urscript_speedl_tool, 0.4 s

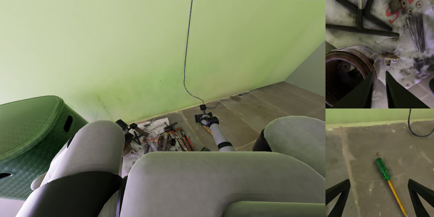R 345 630 519, 13 68 73, 98 -22 3, 89. L -258 671 314, 5 100 6, 87 -2 -49, 18. Base. Camera 816, 0 71 70, 100 0 0

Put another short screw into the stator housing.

speedl(in_tool([0.000, 0.000, 0.000, 0.00, 0.00, 0.00]), a=5) # right
rq_move(2) # right
speedl(in_tool([0.051, 0.110, 0.082, 0.06, 0.15, -0.31]), a=5) # left
rq_move(220) # left
set_base([0.000, 0.000, 0.000])
